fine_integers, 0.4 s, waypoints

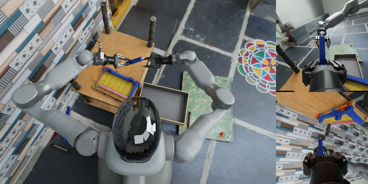R 530 4 596, -17 98 -10, -94 -19 -29, 41. L 527 83 598, 28 -86 -44, -95 -16 -28, 22. Camera -41 0 1533, 36 2 -93, 9 -100 2
52976,428,59584,-15244,9355,10678,4089,52700,8307,59779,16337,-16488,12944,2184

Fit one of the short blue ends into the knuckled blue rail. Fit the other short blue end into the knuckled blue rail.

53476,1261,61205,-14627,9204,10948,4216,52700,8307,59779,16327,-16498,12931,0
